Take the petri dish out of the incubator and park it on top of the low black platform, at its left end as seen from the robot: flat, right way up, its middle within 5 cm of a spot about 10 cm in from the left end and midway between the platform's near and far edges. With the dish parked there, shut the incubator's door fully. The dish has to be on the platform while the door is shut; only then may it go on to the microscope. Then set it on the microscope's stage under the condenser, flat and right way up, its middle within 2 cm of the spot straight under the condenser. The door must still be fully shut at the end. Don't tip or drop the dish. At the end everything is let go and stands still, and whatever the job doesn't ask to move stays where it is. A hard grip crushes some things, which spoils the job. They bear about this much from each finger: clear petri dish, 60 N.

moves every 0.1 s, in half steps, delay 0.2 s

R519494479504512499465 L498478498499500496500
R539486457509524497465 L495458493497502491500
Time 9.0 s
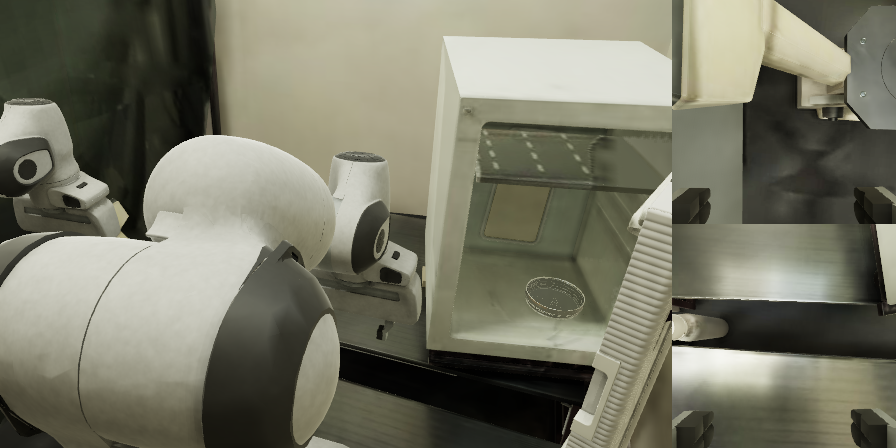C529 R507638414498600496595500468078e472548308 L378633464501600502595500470078e340549353

R549482443511530496481 L494446489496502487500
R558480426509536495500 L490432482492502483500
R561480414505540495506 L491424478491504480500
R553484419503536494500 L493432477493504481500
R554486421501538494500 L495428477493504479500
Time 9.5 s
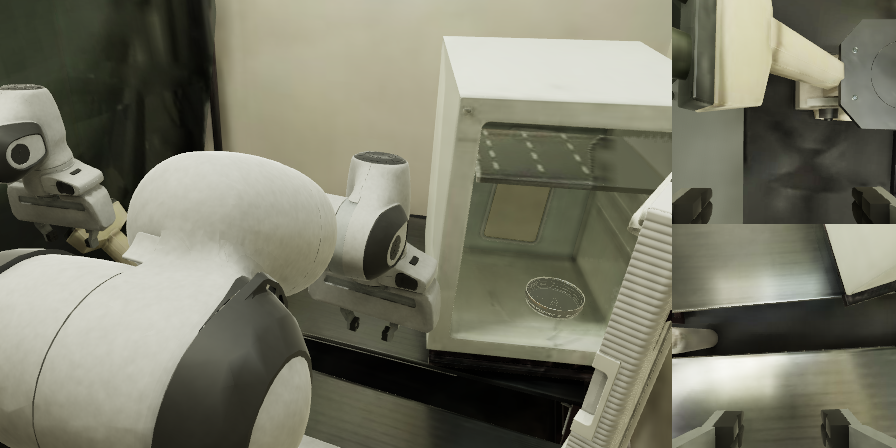C529 R517634407499600500587501451043e466551303 L376623464506600500595494470078e339550351

R558488422501540494500 L498426475491504478500
R548492434501534496500 L499438478491504480500
R556494436501538496500 L499430478491506480500
R562494434501542496500 L499424478491506478500
R548498447499534496500 L501440480493506481500
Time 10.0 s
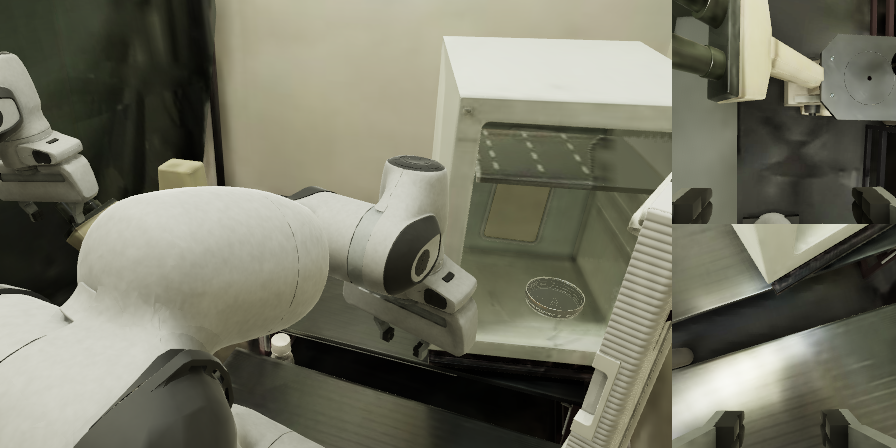C529 R526632398501600502575501434043e459555300 L374612462514599497594486470078e336552348

R556498448501536494500 L497432479491506478500
R564496453501542492500 L498424475489506476500
R577498459503548490500 L496412475490506474500
R588498467506550489500 L494402475490506474500
R593506484506552489500 L497428479493506481500
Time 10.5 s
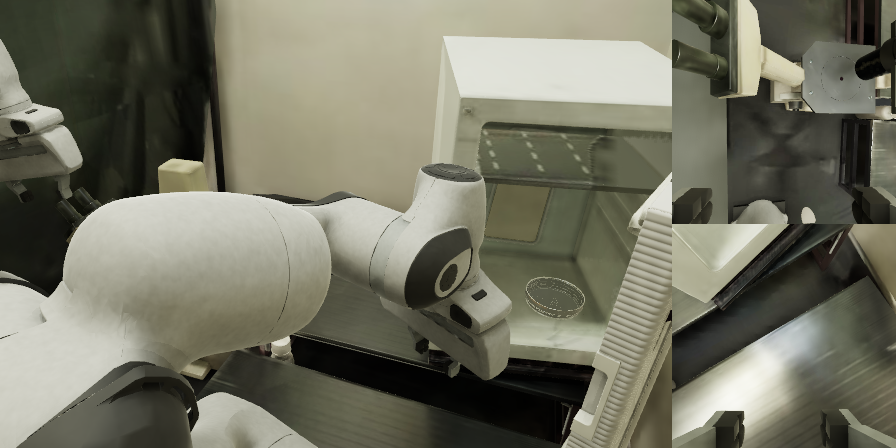C529 R537631389504600503556500417043e455555303 L373599460524597492592475469078e334553347

R597514498506552489500 L500458484494504485500
R598526521506550489500 L506484487496504489500
R600536537506546489500 L508496487495504491500
R578534536501534490500 L506500487495504493500
R574536545501528490500 L506500489495504493500
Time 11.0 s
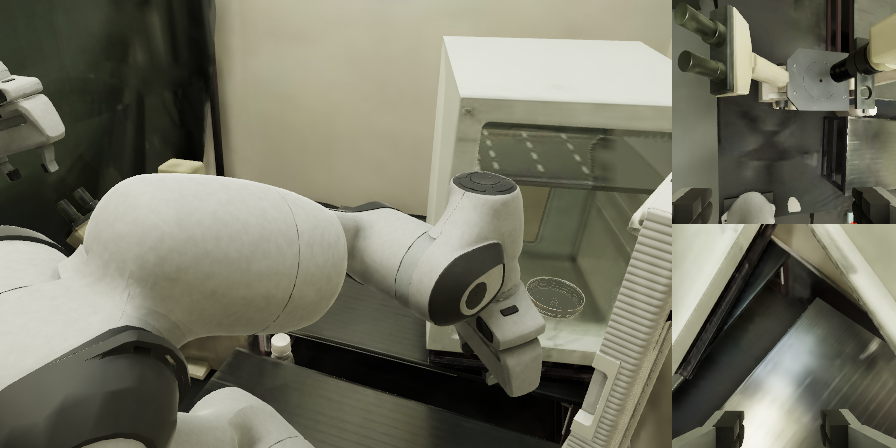C529 R554632390515598509524505403043e457551312 L372590458530595491590469469078e333553347

R573534553502526488500 L503500490497504493500
R574534560504526484500 L501498494
R577534566505520482500
R581534569505514481500
R582532571505510479500
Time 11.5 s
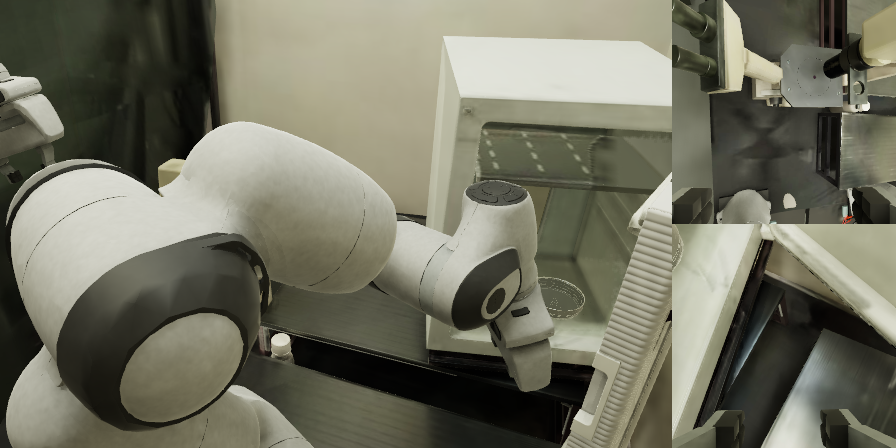C529 R564636399525596512511509401043e466545324 L373590457532594488588466468078e332553347

R565526552504508486500
R565522554502500484500
R568518559503492478500
R569514563504488474500
R573514569504480472500
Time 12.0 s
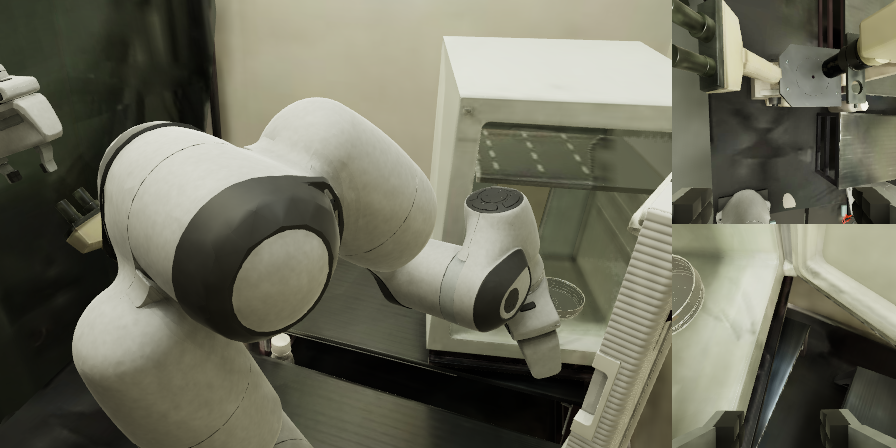C529 R576638410537592515510512401043e478542336 L373590457533594489588466468078e332553347

R576512574502474470500
R558512555501480478500
R557510553499478480500
R553506552499474478500
R544504543499480482500
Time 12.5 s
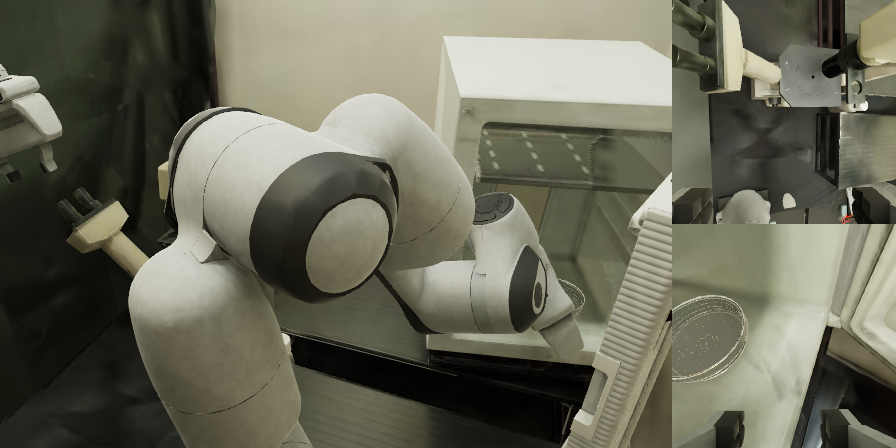C529 R586638420551583523526510404043e488542344 L373590457533594489588466468078e332553347

R542504541499480482500
R538504540499478482500
R537502540498478484500
R530504531500482488500
R526506528499484490500
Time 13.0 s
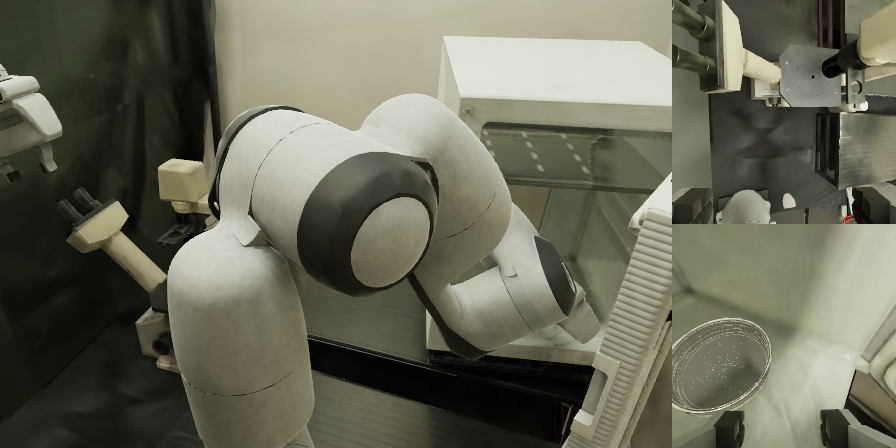C529 R593637427559576529541503409043e496543348 L373590457533594489588466468078e332553347

R522506526499486492500
R523506524499486492500
R523504522499486492500
R521504521501486492500
R521506521501486492500
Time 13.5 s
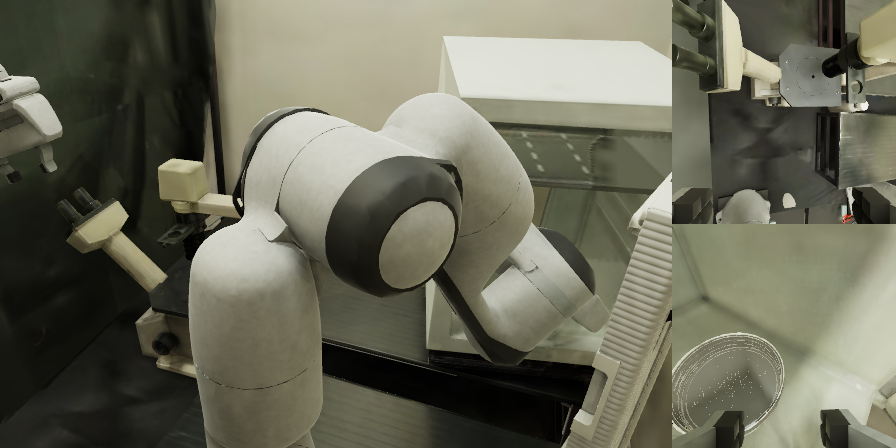C529 R596636430562572532549497413043e500544349 L373590457532594489588466468078e332553347

R518508515501490496500
R515510510502494498500
R511510508
R509510505
R508510503
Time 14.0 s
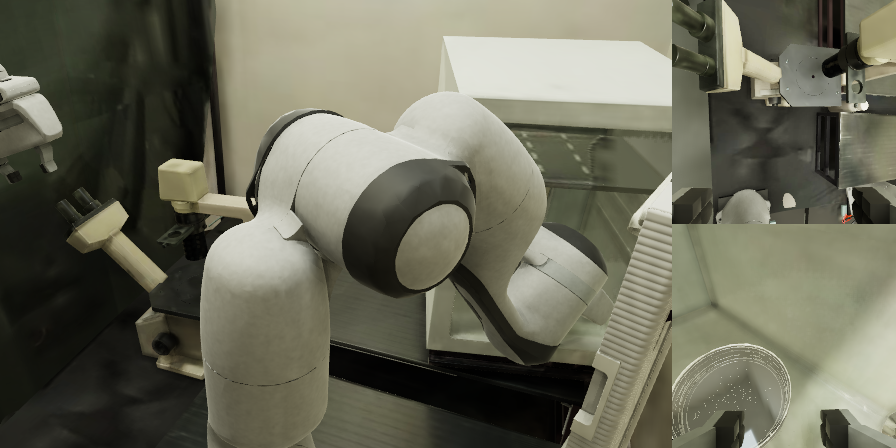C529 R598635433563569535553494415043e503545350 L373590457532594489588466468078e332553347

R506510503
R506510503
R506508501
R504504501
hold
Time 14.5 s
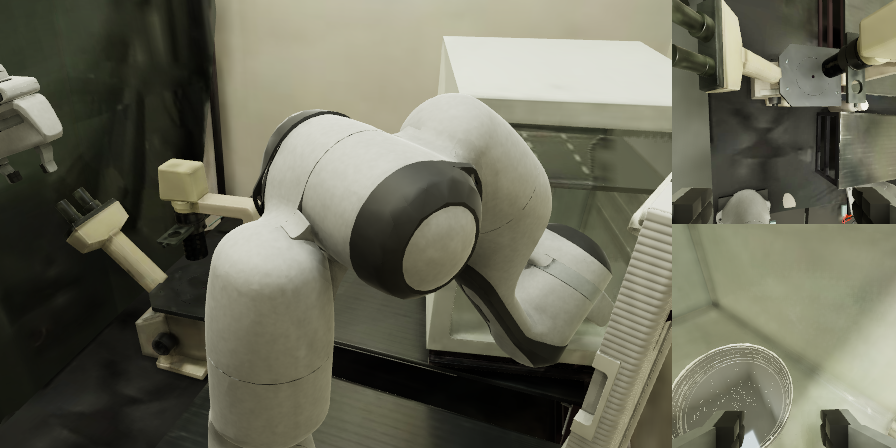C529 R598636433563569536554495416043e504545351 L373590457532594489588466468078e332553347

hold
R498496500
R498496500
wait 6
R504502513
R511508524500500498500
R513512532501498496500
R515516537
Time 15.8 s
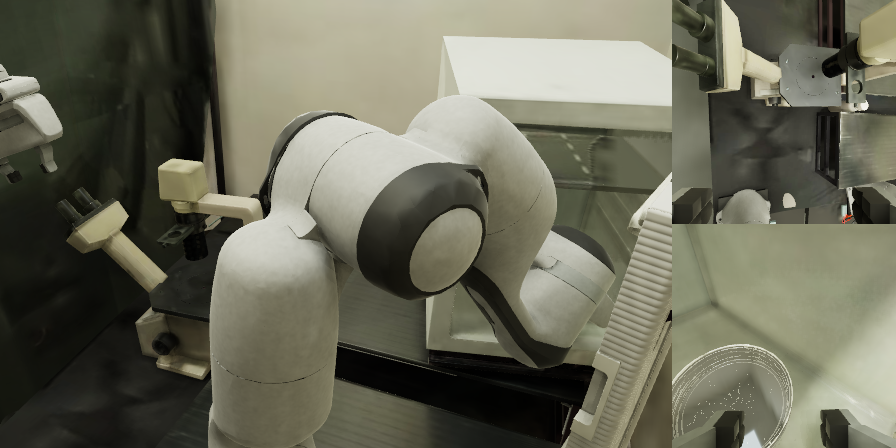C529 R599636433562569537554496416043e506546351 L373590457532594489588466468078e332553347

R517520537
R514520530
R511518522
R510518516
R506516513
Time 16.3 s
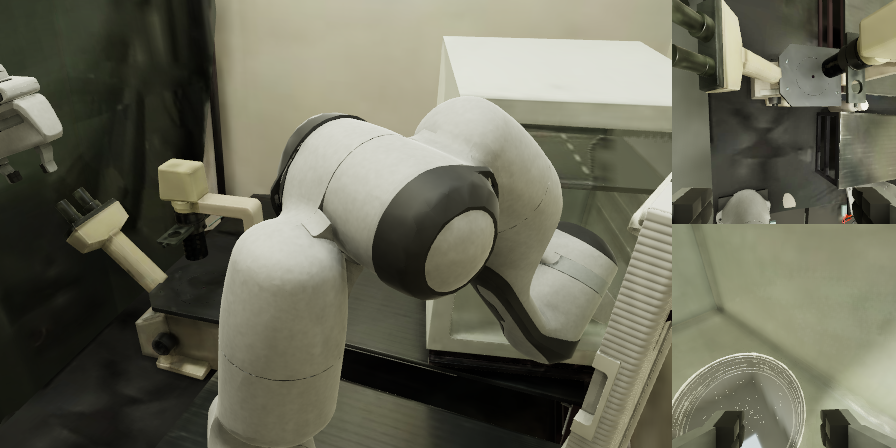C529 R600637437562568538555496417043e508547352 L373590457532594489588466468078e332553347

R506516511
R506516511
R506518513
R506518513
R506518513
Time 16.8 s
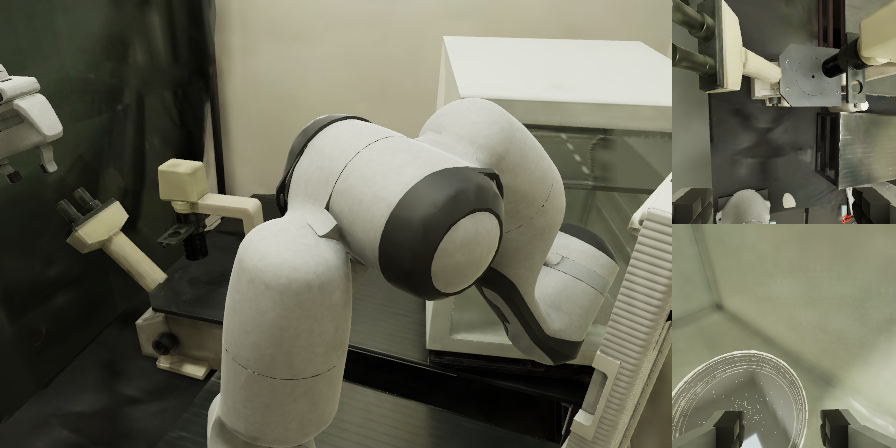C529 R601638437562568538556496417043e509547353 L373590457532594489588466468078e332553347

R506518513
R506520513
R506522513
R506518513
R506514515
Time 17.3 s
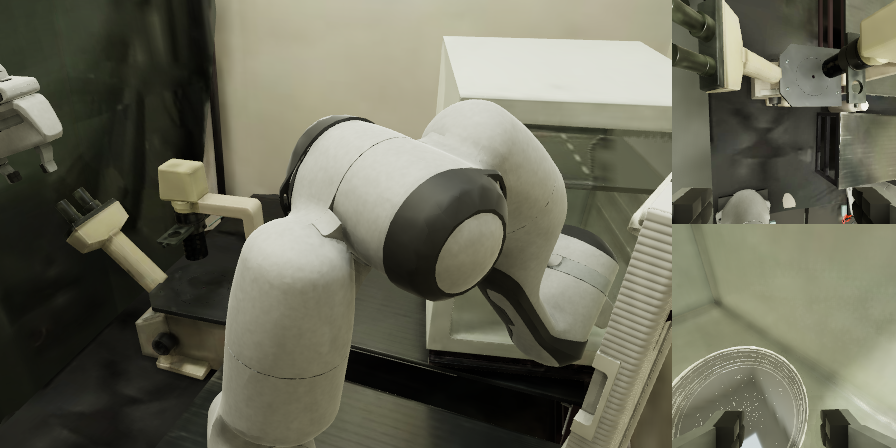C529 R601640437562568538555496417043e510548353 L373590457532594489588466468078e332553347

R506512515
R506512513
R506512513
R504512513
R503512509
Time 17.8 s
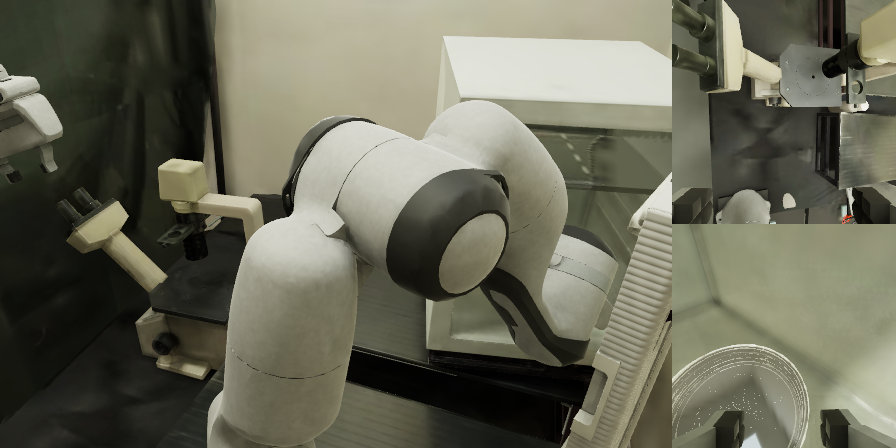C529 R601640437563568538555496417043e511548354 L373590457532594489588466468078e332553347

R501512504
R498512500
R498512498
R498512498
R498512498
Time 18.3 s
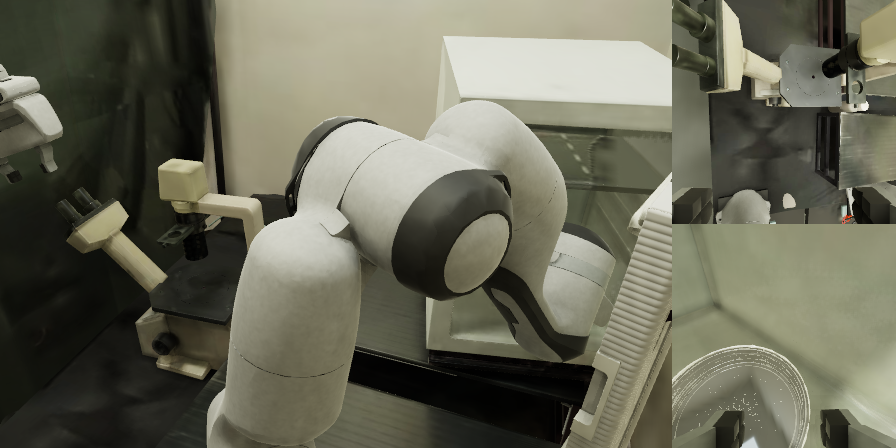C529 R602641439564567538555495416043e511548354 L373590457532594489588466468078e332553347

R498512498
R498512498
R498512498
R498512498
R498512498
R493506495
R487502490
R482502487
R476502482
R473502478497500504500
R467502475
R462502470497500506500
R456502467497500506500
R453502463495500507500
R449502460495500507500
R449502460495500507500
R450502458495500507500
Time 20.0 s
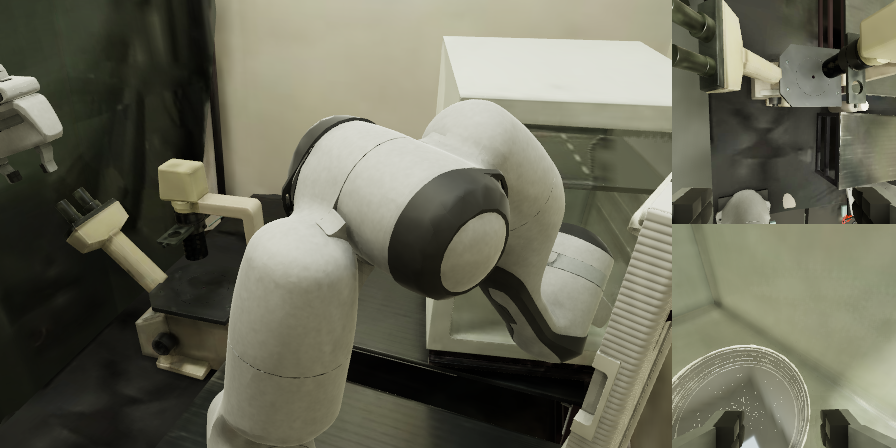C529 R600640438563568537554496416043e510548354 L373590457532594489588466468078e332553347

R450502458495498507500
R452502458495498507500
R452502456495498507500
R452502456495498507500
R452502456495498507500
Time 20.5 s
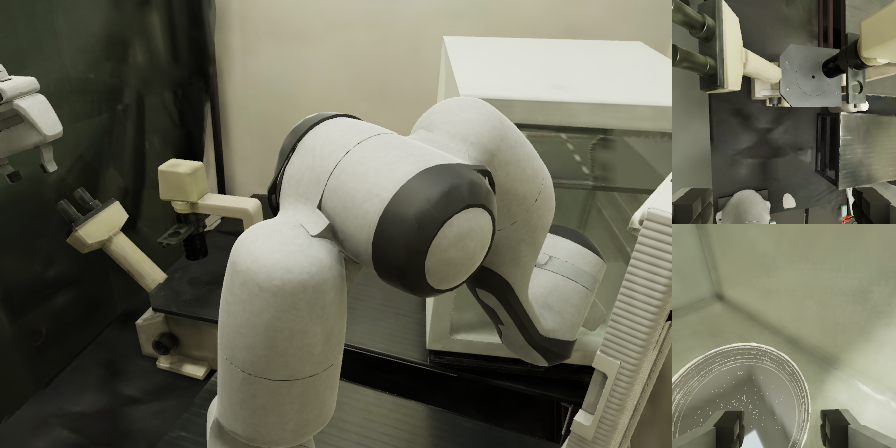C529 R596641436563569536553496416043e507546352 L373590457532594489588466468078e332553347

R452502454495498507500
R454502455495498507500
R454502453495498507500
R454502453495498507500
R456502453495498507500
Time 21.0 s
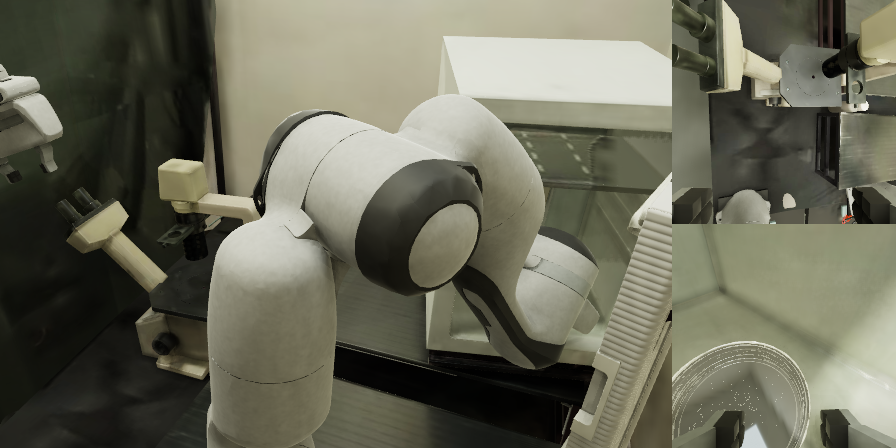C529 R593640434562570535553496416043e504545351 L373590457532594489588466468078e332553347

R460502456495498507500
R462502456495498507500
R460502456495498505500
R464502458497498506500
R467502461497498506500
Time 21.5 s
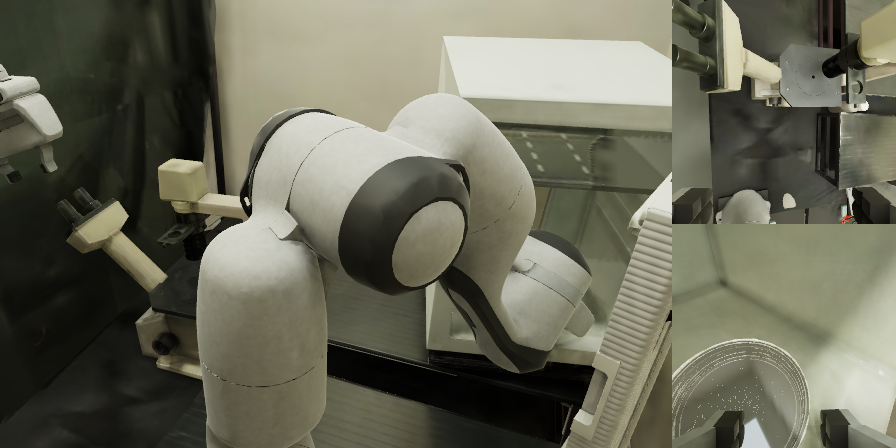C529 R590641432561572534553495416043e501544350 L373590457532594489588466468078e332553347

R471502465497498506500
R472502468497498506500
R474502468
R474502468
R476502470
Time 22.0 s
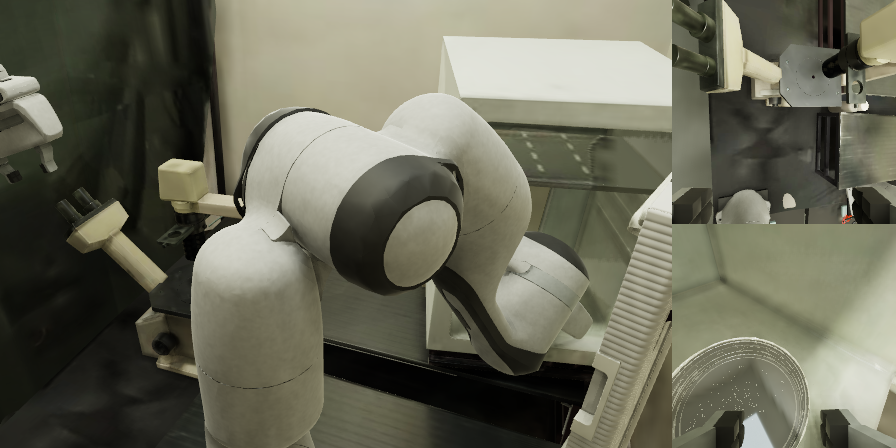C529 R589641430560572534553496415043e499544349 L373590457532594489588466468078e332553347

R481502477
R488502486
R495502495
hold
R505502505
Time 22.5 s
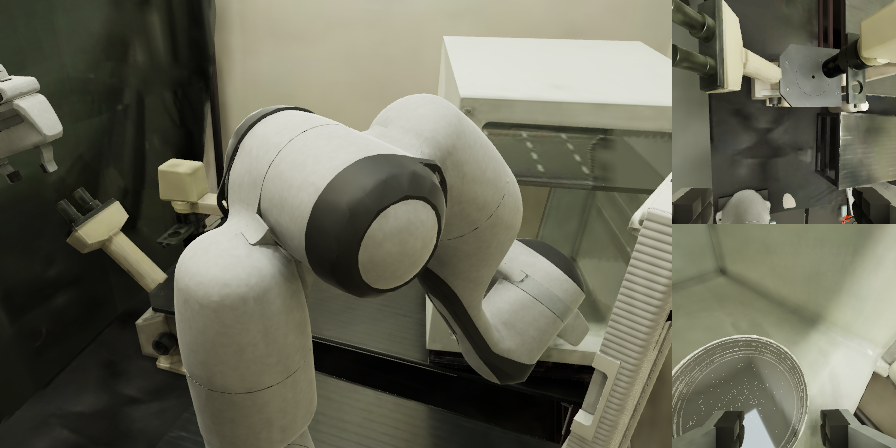C529 R585641426559574534554495416043e496543347 L373590457532594489588466468078e332553347

R505500505
R505500505
R505500505
R505500505
R505500505
R505500505
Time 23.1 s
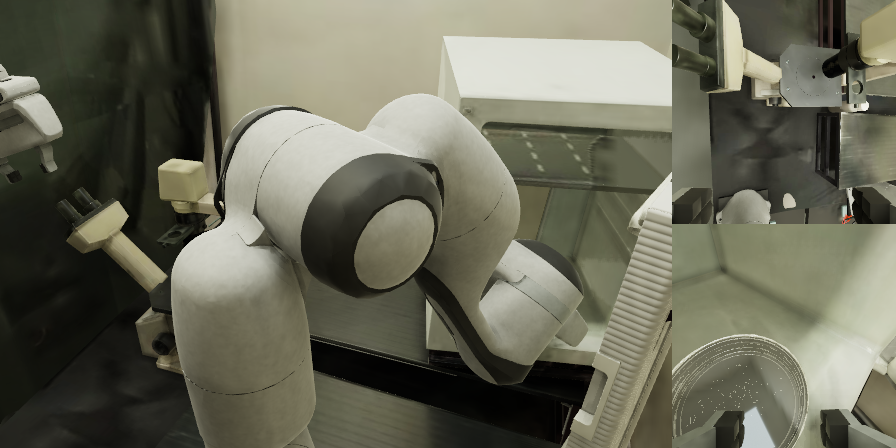C529 R585641426559574534554495416043e496543347 L373590457532594489588466468078e332553347

R505500505
R504500503
R502498502
R502496502
R502494502
R500492500
R500490500
R498482500
R498476500
R515472524509500497500
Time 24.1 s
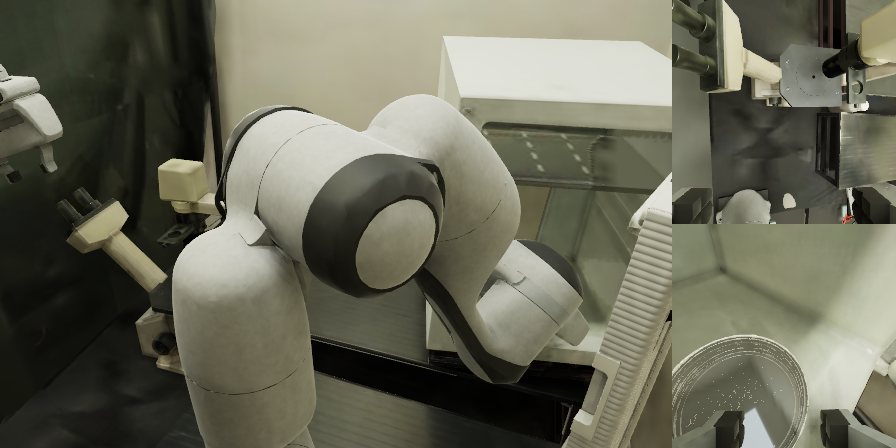C529 R586641426558574533554495416043e496543347 L373590457532594489588466468078e332553347

R527470547515500496500
R534472558517500496500
R538482568518498499500
R538492570516498498500
R532498568516498500500
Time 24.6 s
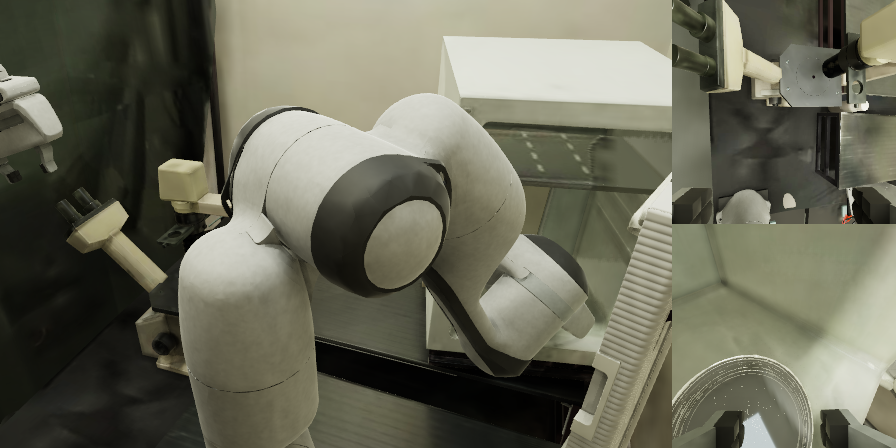C529 R590638430559572536554499416043e499544349 L373590457532594489588466468078e332553347

R529496561514498500500
R524492554514498498500
R518488543512498498500
R511484532510500498500
R506482525507500497500
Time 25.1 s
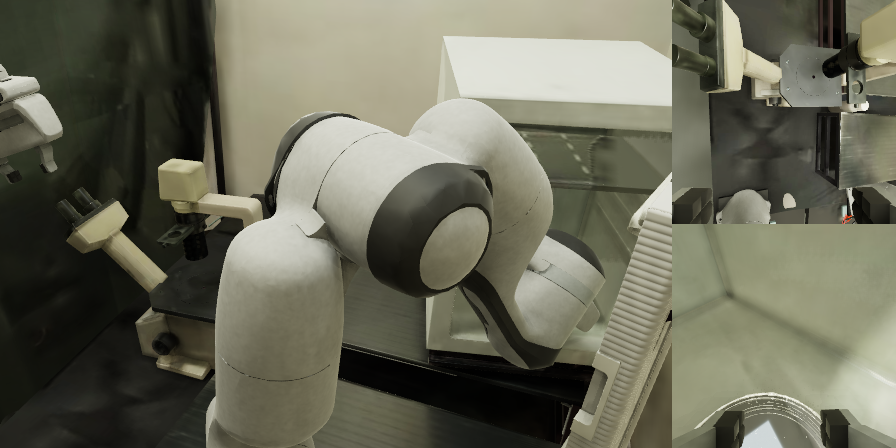C529 R595640438557571541554505416043e507547352 L373590457532594489588466468078e332553347

R501482520507498497500
R497484518507498497500
R498486516507500497500
R498490516507500497500
R500492516505500497500
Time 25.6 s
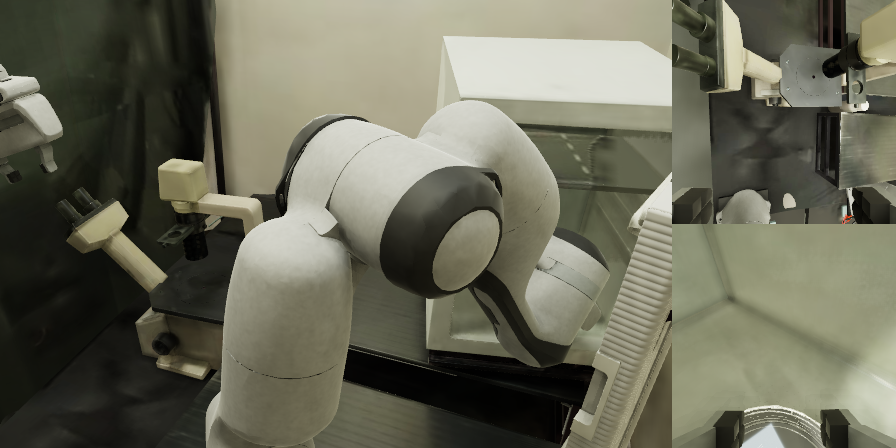C529 R596641439558571541554505416043e509547353 L373590457532594489588466468078e332553347

R500494516
R500496516
R500498516
R500502516
R500506516
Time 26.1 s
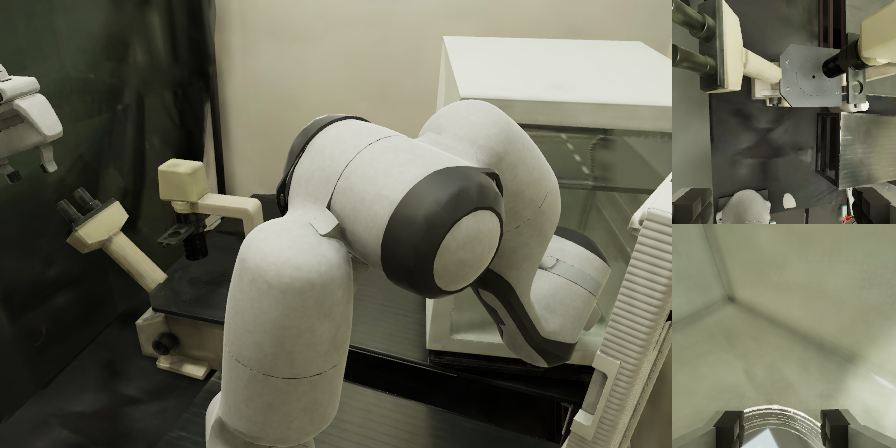C529 R596641439558570542554505416043e509548354 L373590457532594489588466468078e332553347

R500506516
R500506516
R500506516
R500506516
R500506516
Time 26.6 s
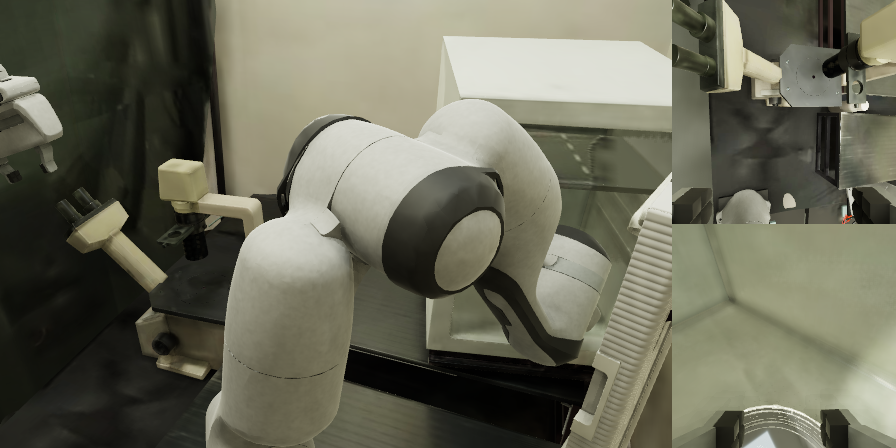C529 R596641439558570542554505416043e510548354 L373590457532594489588466468078e332553347

R498506516
R498506512
R497506506
R498506502
R498506502
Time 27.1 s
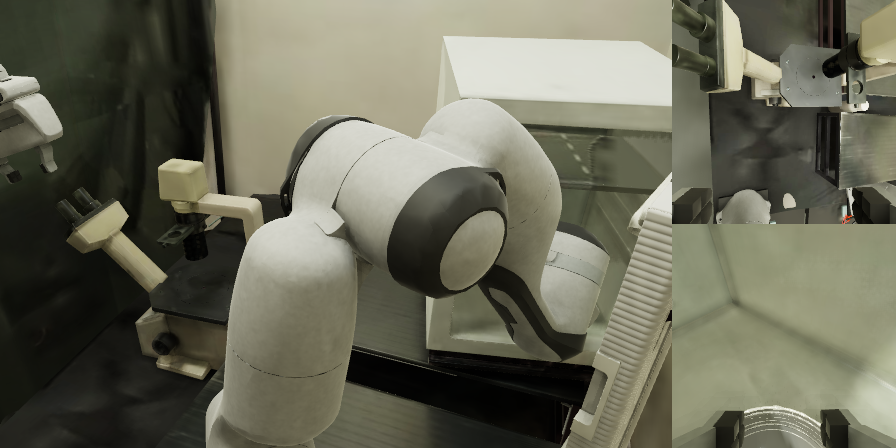C529 R596641441559569543555506416043e510548354 L373590457532594489588466468078e332553347

R498506502
R498506502
R498506500
R498506500
R498506500
R498506500
R498506500
R498506500
R497504493
R496504487500504502500
R495504481500506502500
R496504475499506504500
R495504467499508504500
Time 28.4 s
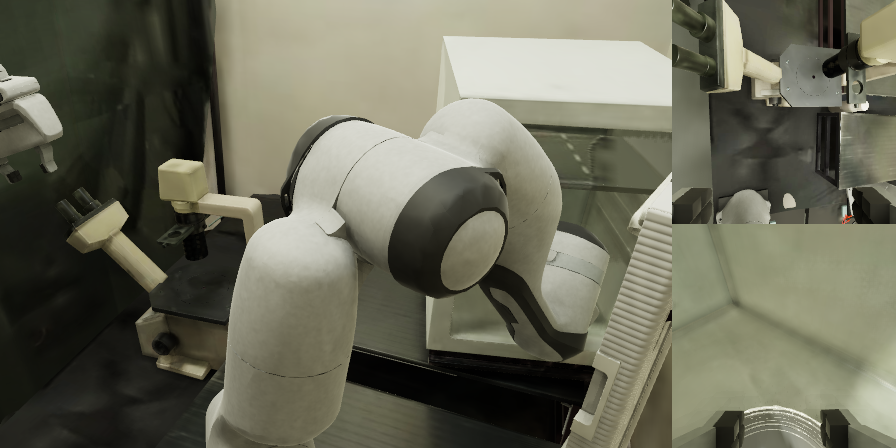C529 R596641441559569543554506416043e510548354 L373590457532594489588466468078e332553347

R494504461499510504500
R493504454499510504500
R492504448499512506500
R490504442497512506500
R489504436497514506500
R488504431495514505500
R489506428495512503500
R487506427493512503500
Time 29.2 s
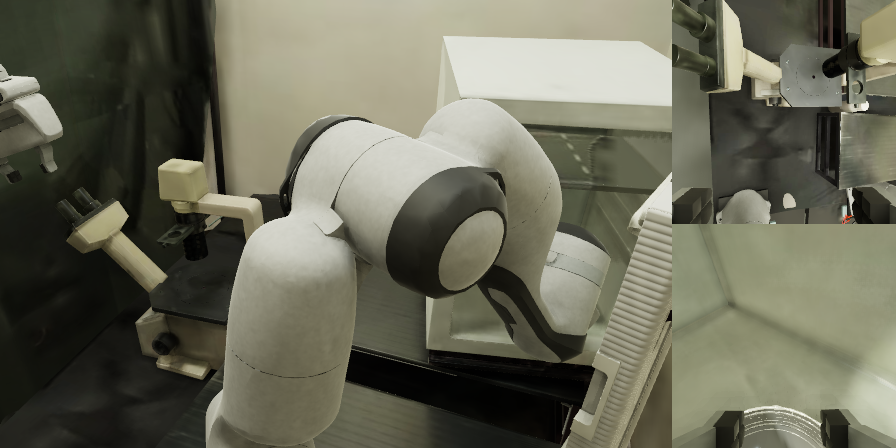C529 R596641440559569542551508415043e510548354 L373590457532594489588466468078e332553347

R487506427493512503500
R485506427493512503500
R485504427493512505500
R485504427495512505500
R483504427493512503500
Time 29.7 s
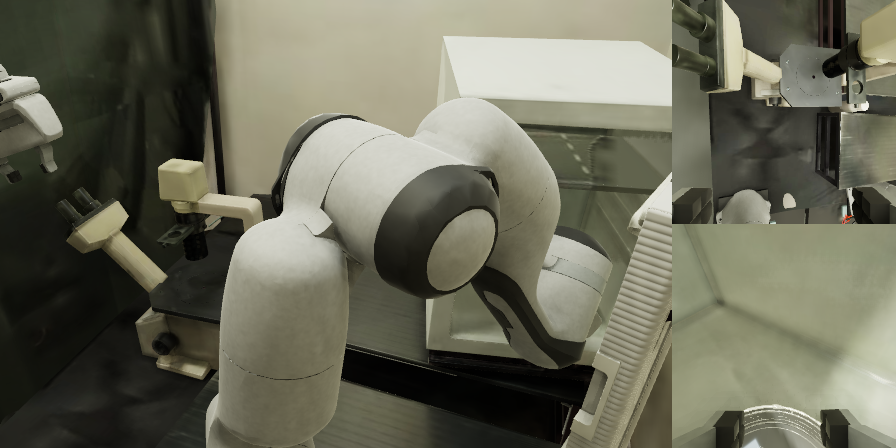C529 R596641436560570540549508413043e508547352 L373590457532594489588466468078e332553347

R482504429493512503500
R480504430495512503500
R481504437495510503500
R481504437495510503500
R481504437495512503500
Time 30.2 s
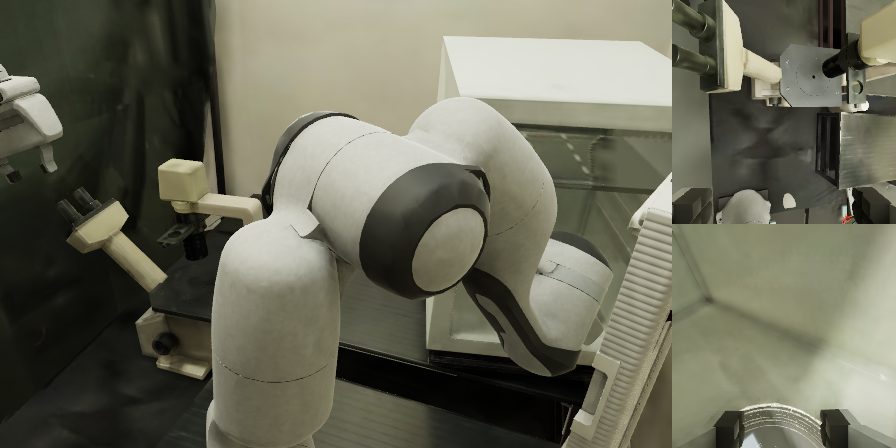C529 R595641431560570538546508412043e506546351 L373590457532594489588466468078e332553347

R481504439495512503500
R482504443495510503500
R482504447495508503500
R483504451495508503500
R483504453495506503500
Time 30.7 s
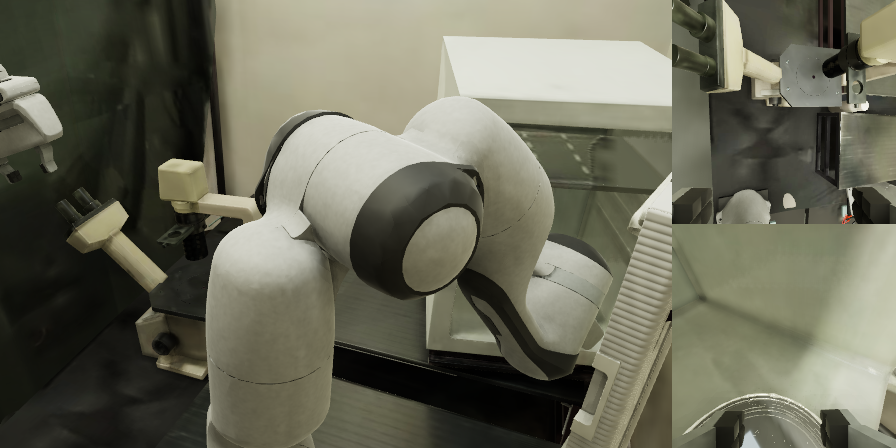C529 R595641429561571536544508411043e504545350 L373590457532594489588466468078e332553347

R483504453495506503500
R485504453495506503500
R485504453495506503500
R483504453495506503500
R483504453495506503500
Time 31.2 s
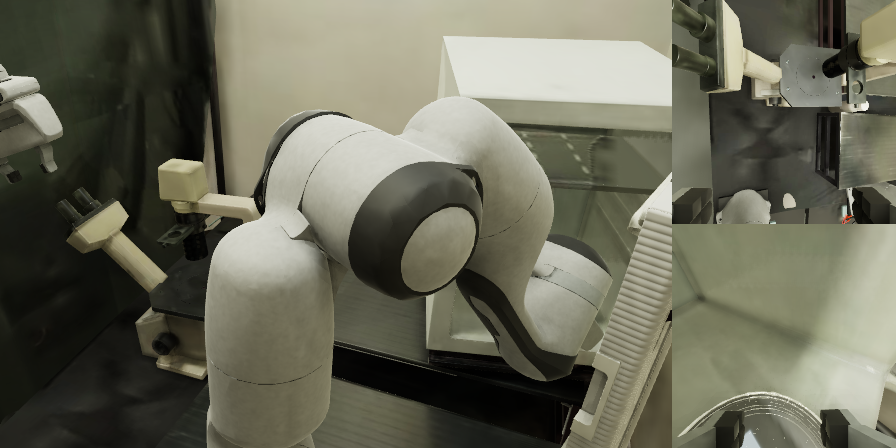C529 R595641429561571536544508411043e504545350 L373590457532594489588466468078e332553347

R483504453495506503500
R483504453495506503500
R483504453495506503500
R483504453495506503500
R500500500500500500500
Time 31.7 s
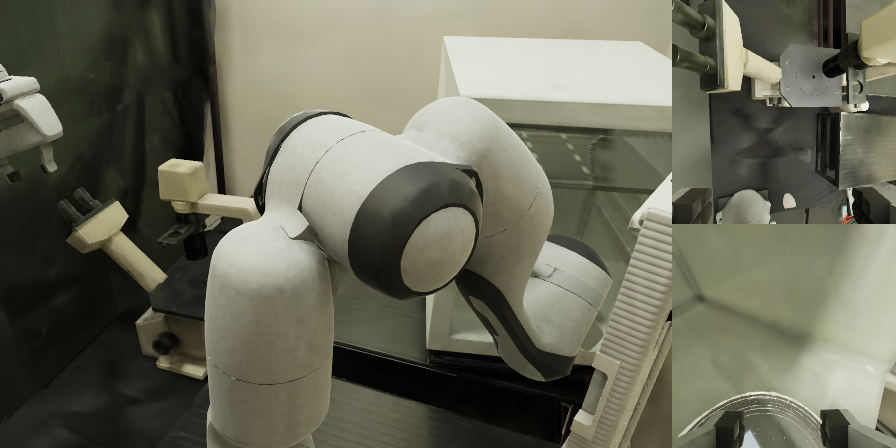C529 R595641429561571536544508410043e504545350 L373590457532594489588466468078e332553347

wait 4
R497502493
R496504487496498499500
R492504483
R491504476496502501500
R488504470
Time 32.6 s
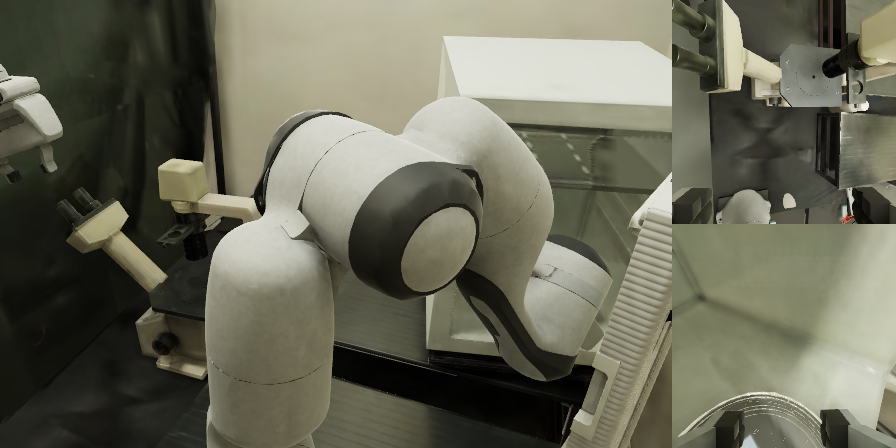C529 R595641429561571536544508411043e504545350 L373590457532594489588466468078e332553347

R487504464496504501500
R487504464496504501500
R486504459495506503500
R483504453495506503500
R483504453495506503500
R483504453495506503500
R483504453495506503500
R482504455495506503500
R482504455495506503500
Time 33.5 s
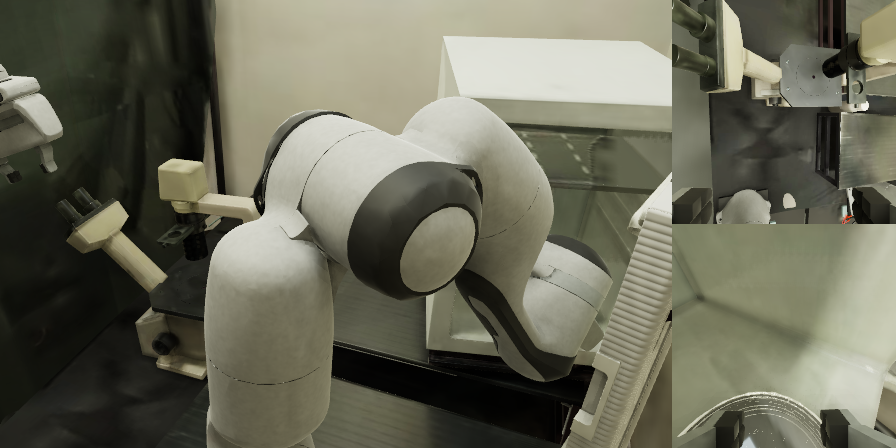C529 R595641429561571536544508410043e504545350 L373590457532594489588466468078e332553347

R482504455496504501500
R484504457496504501500
R484504457496504501500
R484504457496504501500
R484504457496504501500
R484504457496504501500
R484504457496504501500
R484504457496504501500
R484504457496504501500
R484504457496504501500
R500500500500500500500
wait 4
R500498500
R500496498
R500494498
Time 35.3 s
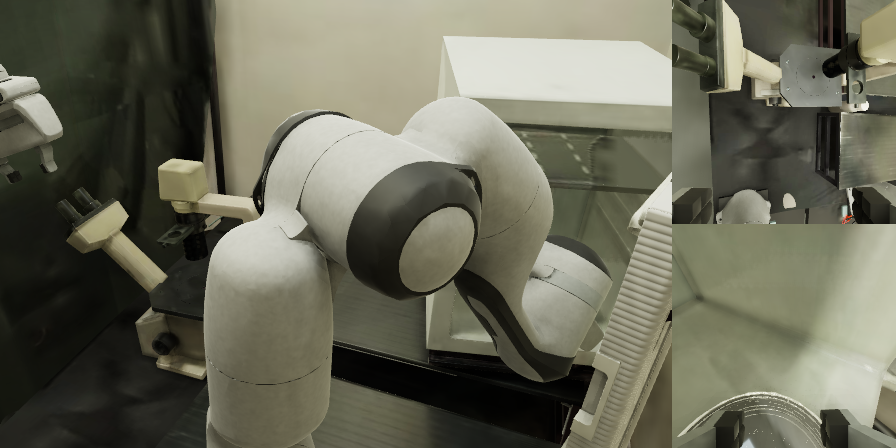C529 R595641429561571536544508410043e504545350 L373590457532594489588466468078e332553347

R500492498
R500488498
R500482498
R500474498
R504476515498496498500
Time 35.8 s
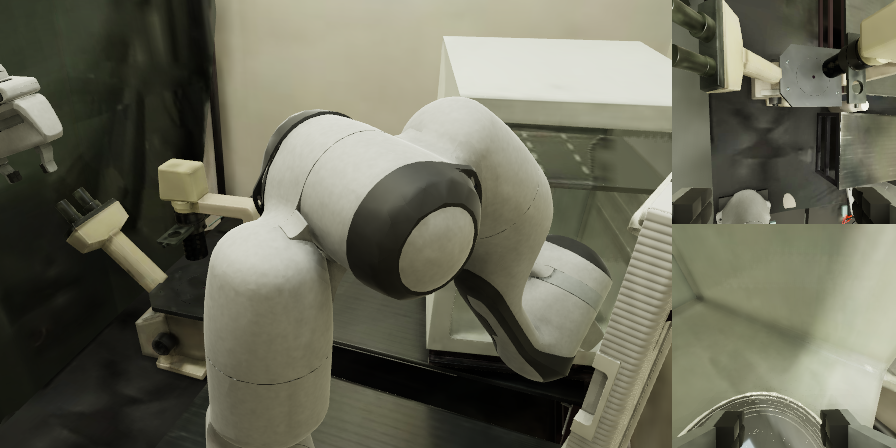C529 R595641429560571536543508410043e504545350 L373590457532594489588466468078e332553347

R507478523499494494500
R508480529499494492500
R513480532498494490500
R516480529499494490500
R515480522501496492500
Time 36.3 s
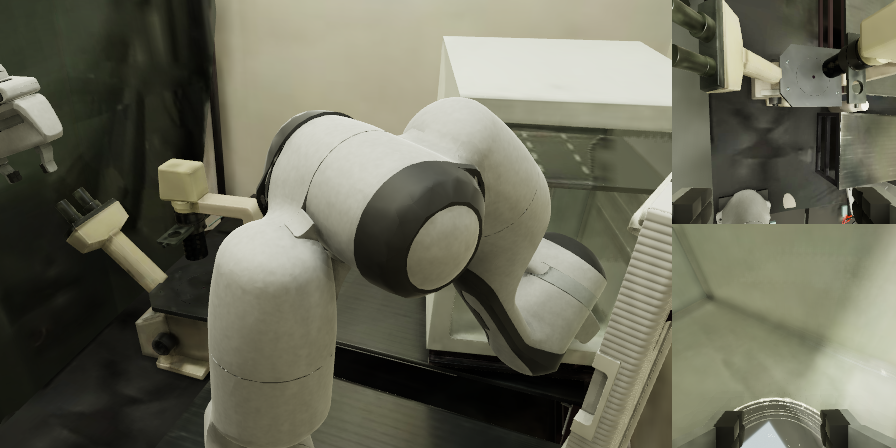C529 R595641434560571537547506412043e505546352 L373590457532594489588466468078e332553347

R512480512
R509482505
R506484501
R504486499
R504488499
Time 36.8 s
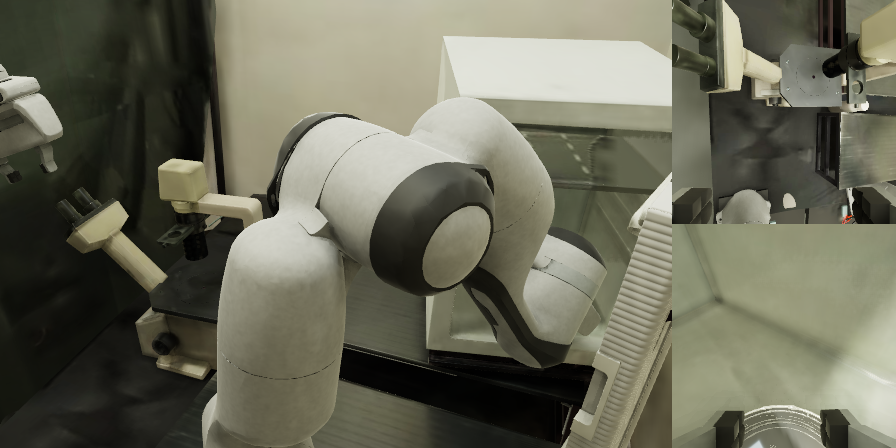C529 R596641437560570538549505413043e507547353 L373590457532594489588466468078e332553347

R504490499
R504492499
R504494499
R504498499
R504500499
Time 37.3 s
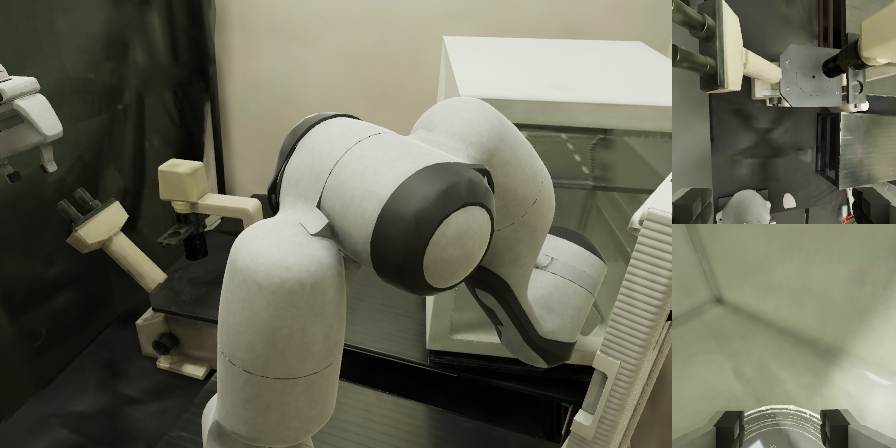C529 R596641437561570539549505413043e507547353 L373590457532594489588466468078e332553347

R504504499
R504506499
R504506499
R504506499
R504506499
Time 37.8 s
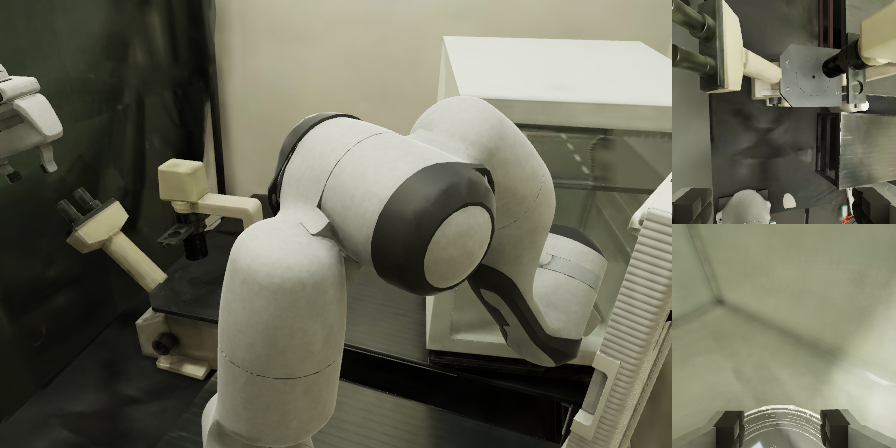C529 R596641437561569539550505413043e507547353 L373590457532594489588466468078e332553347

R504506499
R504506499
R504506499
R504506499
R504506499
R504506499
R504506499
R504506499
R504506499
R504506499
R505506493502506502500
R506504487505510505500
R507504481505512507500
R508504475507512509500
R507504467505512509500
R506504460503510509500
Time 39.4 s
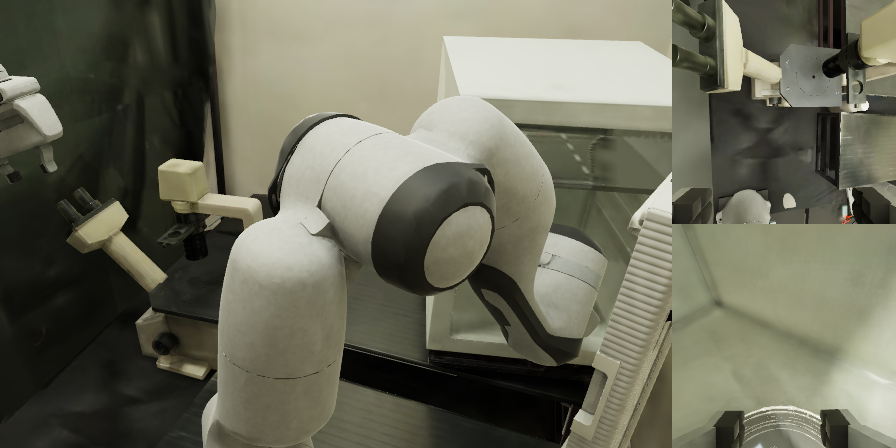C529 R596641437561569539548507412043e507547353 L373590457532594489588466468078e332553347

R505504456503510509500
R503506452501510508500
R500506447499508508500
R496506443499508508500
R493506438497508508500
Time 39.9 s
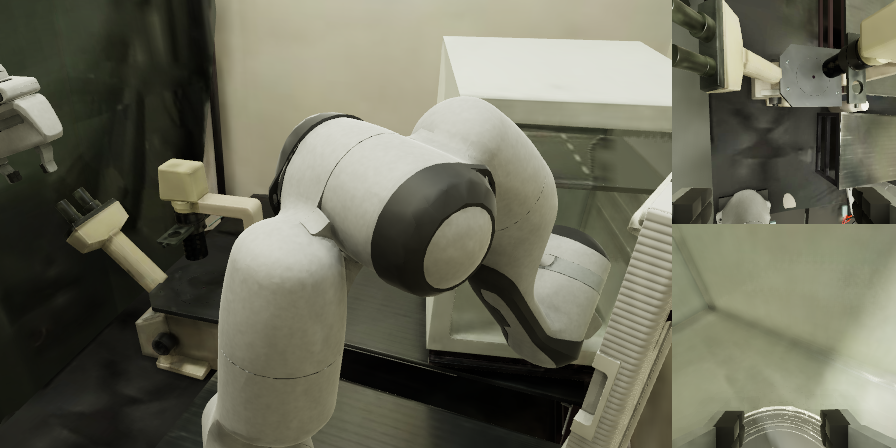C529 R597640435562569538544510411043e507547353 L373590457532594489588466468078e332553347

R490506434495506507500
R486506431493506505500
R482506431493504505500
R481506439495504505500
R479506438493504505500
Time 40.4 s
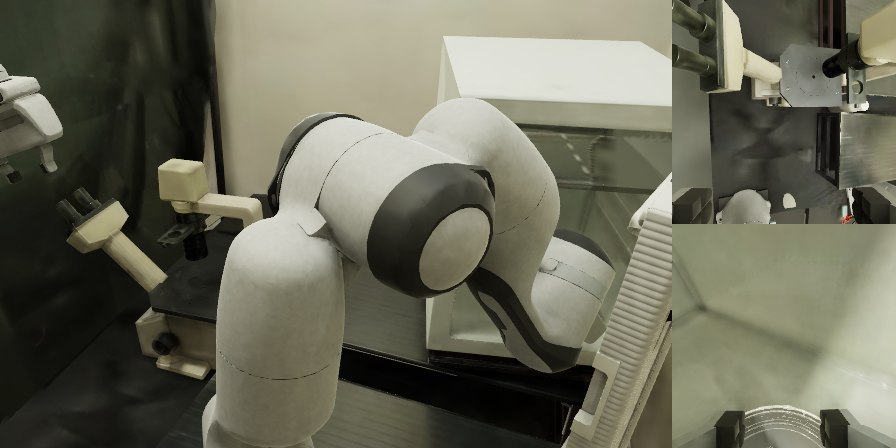C529 R598641432562570536543509410042e507546352 L373590457532594489588466468078e332553347

R479506440493504505500
R478506442495504505500
R480506446495504505500
R481504451495504505500
R482504455497504506500
